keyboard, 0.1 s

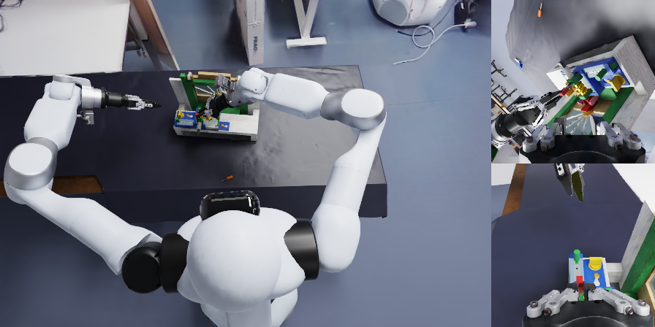R -194 993 558, -72 70 5, 8 1 100, 8. L -338 935 566, 85 50 16, -49 64 60, 34. Camera 1167, -1 94 34, 100 1 0

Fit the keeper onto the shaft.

R> d1 x8 L> x1
